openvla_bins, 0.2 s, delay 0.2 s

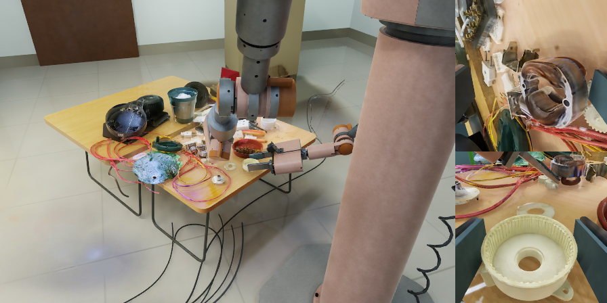R 81 35 1121, -95 16 25, 13 -53 84, 52. L -62 -21 1171, -18 15 97, 17 98 -12, 72. Camera 653, 0 -85 -53

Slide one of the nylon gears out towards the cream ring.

128 128 128 128 128 128 153 139 126 128 128 128 127 237
